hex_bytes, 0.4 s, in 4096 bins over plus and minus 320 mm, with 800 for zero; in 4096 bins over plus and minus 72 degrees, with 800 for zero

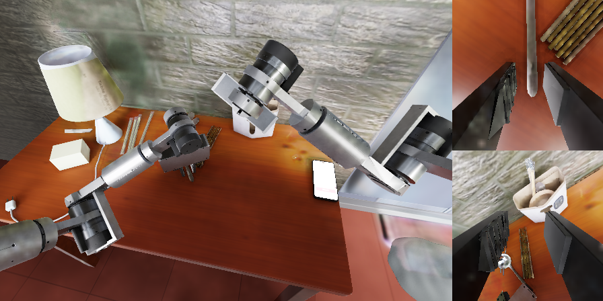R 42 354 489, 6 58 81, 76 50 -42, 38. L -145 585 440, -9 97 24, 93 0 37, 29. Base. Head 6 48. Camera 621, -2 74 67, 100 2 0

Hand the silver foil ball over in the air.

8017FF7FF8008008007C381E81589C8098007EB9BD800800804800800
